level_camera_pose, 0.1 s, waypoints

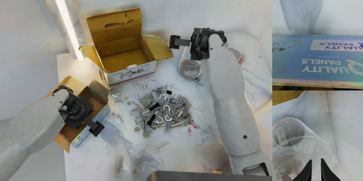R 217 813 479, 5 90 44, 10 -44 89, 14. L -190 913 248, 4 100 3, -64 4 -77, 39. Camera 966, 0 93 36, 100 0 0
R554703370505590544510456589014 L452728312504600503436504423039

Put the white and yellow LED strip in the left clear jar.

R554696367506586550509449586013 L452716312503600504437505423039
